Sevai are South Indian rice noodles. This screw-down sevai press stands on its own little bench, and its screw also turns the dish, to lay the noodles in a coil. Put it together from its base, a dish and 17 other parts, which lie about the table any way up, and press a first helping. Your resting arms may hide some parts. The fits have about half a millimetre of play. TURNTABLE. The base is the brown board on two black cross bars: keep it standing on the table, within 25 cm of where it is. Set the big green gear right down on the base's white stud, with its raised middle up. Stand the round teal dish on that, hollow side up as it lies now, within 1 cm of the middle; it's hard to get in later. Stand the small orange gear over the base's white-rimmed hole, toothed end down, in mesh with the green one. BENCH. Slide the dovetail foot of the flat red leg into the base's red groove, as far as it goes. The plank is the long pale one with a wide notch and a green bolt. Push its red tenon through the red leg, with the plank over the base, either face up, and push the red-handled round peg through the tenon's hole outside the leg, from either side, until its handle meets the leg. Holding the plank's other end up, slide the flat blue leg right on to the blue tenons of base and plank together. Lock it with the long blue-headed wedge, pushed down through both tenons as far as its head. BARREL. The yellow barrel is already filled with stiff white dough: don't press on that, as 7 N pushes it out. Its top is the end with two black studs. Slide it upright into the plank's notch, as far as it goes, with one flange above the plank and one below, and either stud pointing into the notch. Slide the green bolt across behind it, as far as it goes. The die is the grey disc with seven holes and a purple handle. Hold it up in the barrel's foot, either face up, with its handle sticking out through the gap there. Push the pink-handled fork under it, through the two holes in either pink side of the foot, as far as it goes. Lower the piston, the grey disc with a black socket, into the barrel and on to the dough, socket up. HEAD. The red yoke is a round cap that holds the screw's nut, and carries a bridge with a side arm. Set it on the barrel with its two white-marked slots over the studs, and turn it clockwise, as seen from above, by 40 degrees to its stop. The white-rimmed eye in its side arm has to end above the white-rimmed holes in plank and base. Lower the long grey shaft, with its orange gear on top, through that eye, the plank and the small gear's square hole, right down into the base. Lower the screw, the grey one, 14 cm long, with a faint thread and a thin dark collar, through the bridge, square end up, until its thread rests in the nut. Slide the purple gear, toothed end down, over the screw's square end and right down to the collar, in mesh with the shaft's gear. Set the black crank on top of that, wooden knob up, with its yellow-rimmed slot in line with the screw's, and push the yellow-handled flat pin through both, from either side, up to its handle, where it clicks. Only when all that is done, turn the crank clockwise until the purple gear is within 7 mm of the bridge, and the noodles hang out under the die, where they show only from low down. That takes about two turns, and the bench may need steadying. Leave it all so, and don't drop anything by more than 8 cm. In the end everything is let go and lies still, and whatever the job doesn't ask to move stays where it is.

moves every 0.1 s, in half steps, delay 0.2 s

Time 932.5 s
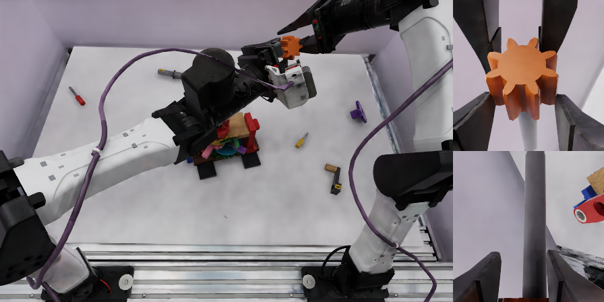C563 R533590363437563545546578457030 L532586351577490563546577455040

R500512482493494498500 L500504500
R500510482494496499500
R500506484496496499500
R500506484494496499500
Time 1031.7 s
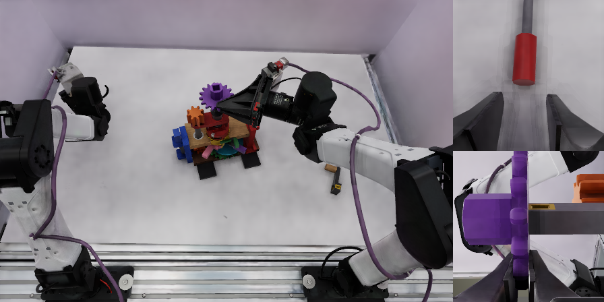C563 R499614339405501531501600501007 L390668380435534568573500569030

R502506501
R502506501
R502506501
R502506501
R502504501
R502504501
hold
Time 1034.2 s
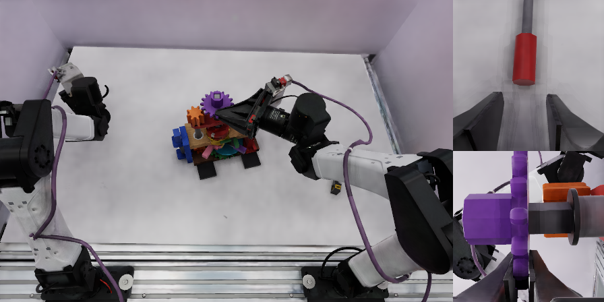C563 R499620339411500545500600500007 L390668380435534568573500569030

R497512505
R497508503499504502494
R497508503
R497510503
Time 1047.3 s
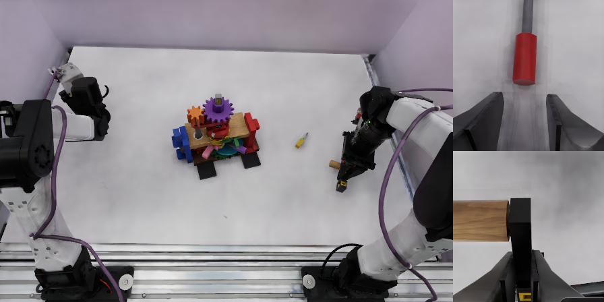C563 R586666318496600492594500465010 L390668380435534568573500569030

R499490504
hold
hold
hold
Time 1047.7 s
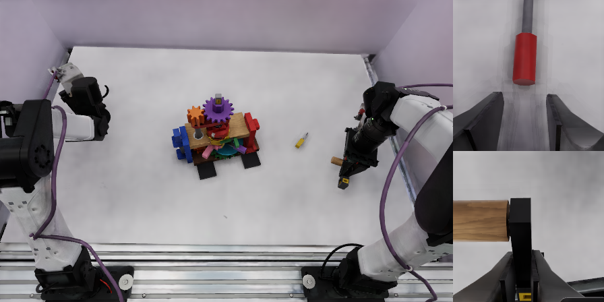C563 R586663319497600495594501465010 L390668380435534568573500569030

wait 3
R495494503504508493491
R489484507509514485491
R474462513519516477491
R461442516528514472491
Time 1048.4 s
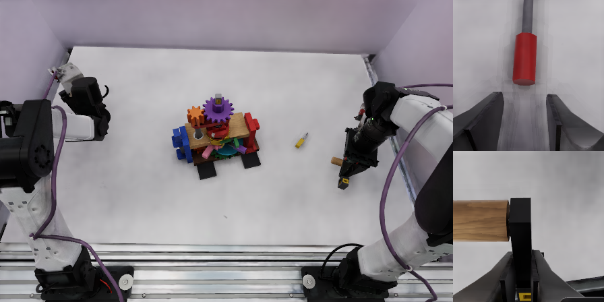C563 R586662319497600495593501463010 L390668380435534568573500569030

R451424520538514470491
R449416521542516471491
R449412521545520474491
R450408525548522478491
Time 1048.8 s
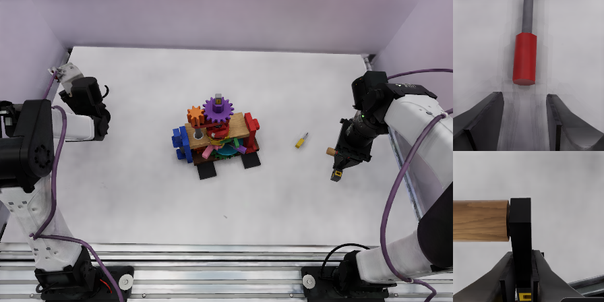C563 R578653322507599510592497460010 L390668380435534568573500569030

R450402533553522483491
R452396539556524486491
R452394541558524492491
R452394541559524496491
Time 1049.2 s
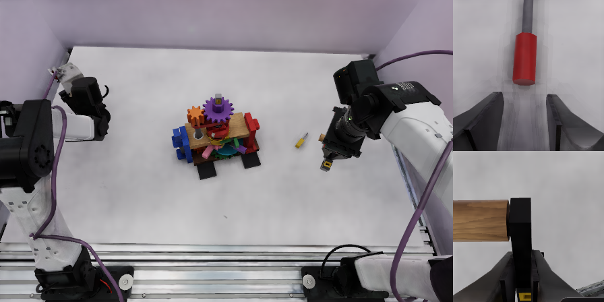C563 R568639324515594531590500456010 L390668380435534568573500569030

R453394543558524500491
R451394543559524504491
R449392545562524509491
R450392547563524513491
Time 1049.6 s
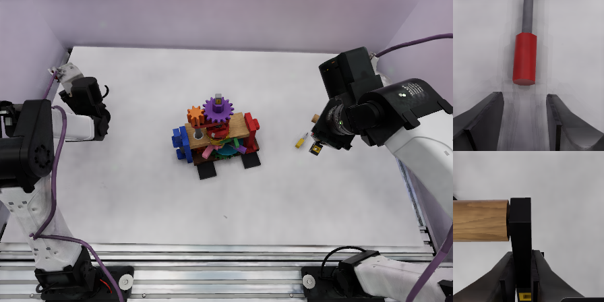C563 R558624327517583552587512452010 L390668380435534568573500569030

R446392550565524521491
R444386555566524525491
R442388556565522531491
R441388554566520533491
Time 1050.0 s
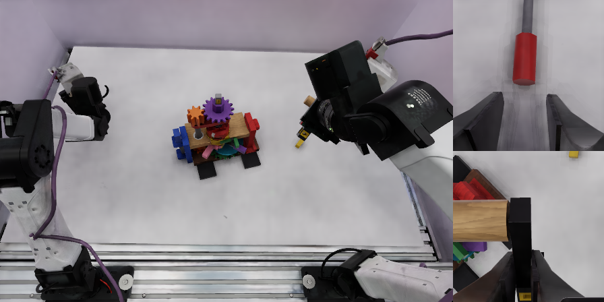C563 R549612330516571569583528452010 L390668380435534568573500569030

R441392552565520539491
R442394547564520542491
R441402545561518547491
R443416543557518548491
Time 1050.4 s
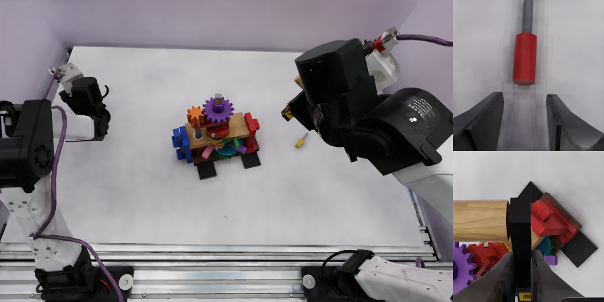C563 R539600334511554583575550458010 L390668380435534568573500569030

R444432541553516549491
R444438539552516551491
R443444535549514556491
R444446532549514558491
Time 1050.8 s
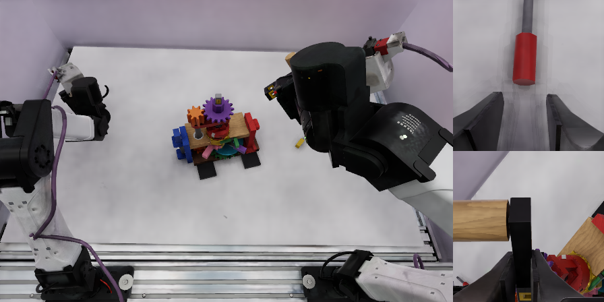C563 R530591337505537593562572468010 L390668380435534568573500569030

R448452529548512560491
R449460527546510563491
R452476524542508560491
R452490522537508559491
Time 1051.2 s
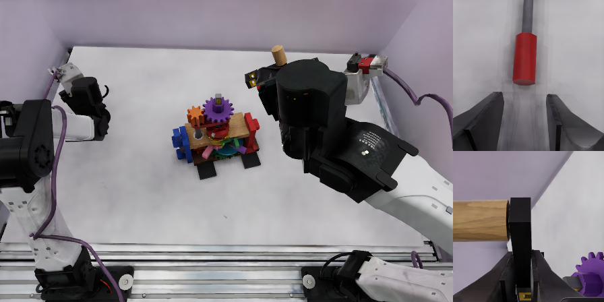C563 R522589341501522598544588480010 L390668380435534568573500569030

R453504520532506554491
R453514520528504549491
R461514516526504547491
R468510514526504547491
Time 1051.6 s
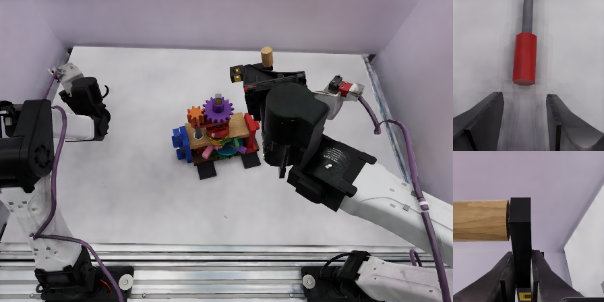C563 R515591343499509600523597491010 L390668380435534568573500569030

R472518511523502542491
R477528508519502534491
R481528505515502527491
R488528501511502520491
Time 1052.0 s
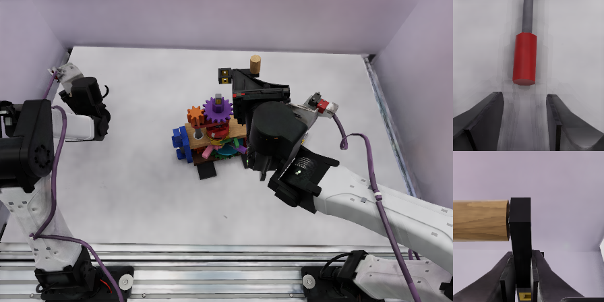C563 R510596345499501600508600499010 L390668380435534568573500569030

R494522499508502515491
R498522499507502511491
R498524499504502507491
R496528499
